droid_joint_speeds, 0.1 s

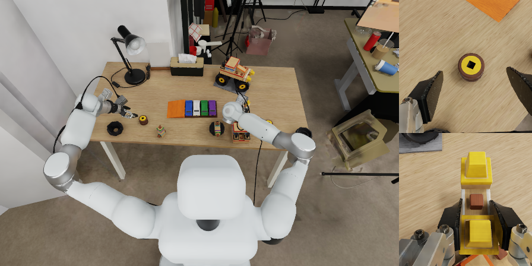R joints 19 59 -59 77 124 -4 76, 727 -225 86, 61 -36 -71, -51 -86 1, 31. L joints -33 -27 69 -61 -54 29 57, 643 418 136, 44 -41 -80, -69 -73 0, 67. Camera -171 20 1177, 55 2 -84, 2 -100 -1

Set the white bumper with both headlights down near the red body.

[-0.14, 0.21, 0.01, -0.74, 0.00, 0.25, 0.05, 0.81, -0.01, 0.01, 0.01, 0.00, 0.02, 0.02, 0.02, 0.33]
